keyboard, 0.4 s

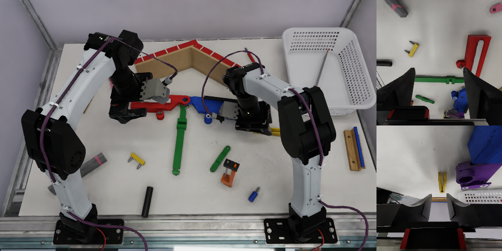R 228 880 492, 30 95 -8, 20 2 98, 42. L -202 758 497, 16 99 -2, 7 1 100, 87. Camera 929, -3 87 50, 100 3 0

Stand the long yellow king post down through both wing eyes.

R> d2 s2 x1
